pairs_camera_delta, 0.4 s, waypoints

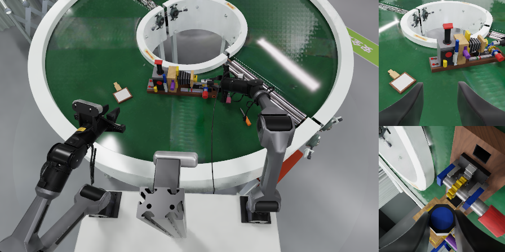R 109 -200 1039, -68 -25 69, -3 95 31, 26. L -256 -53 747, 27 -60 75, 96 26 -14, 35. Camera 921, 1 -47 -88

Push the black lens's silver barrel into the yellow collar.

R: position x=-5 y=-13 z=+7 rotation rx=-0.2 ry=+1.6 rz=+1.8 grip=-26 | L: position x=+6 y=-7 z=+8 rotation rx=-0.5 ry=+0.7 rz=+0.0 grip=+1
